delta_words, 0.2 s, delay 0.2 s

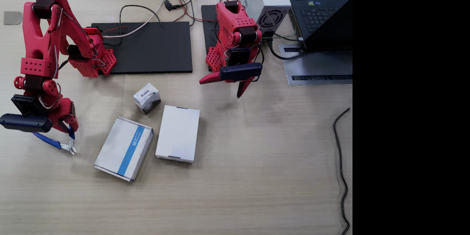R -251 469 141, -4 96 -26, -96 -11 -25, 12. L 158 475 240, 7 90 -43, 98 1 20, 115. Camera 511, 1 94 34, 100 -1 0

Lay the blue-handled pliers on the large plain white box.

R up 1 near 1 tipaway 0 close 12 L right 0
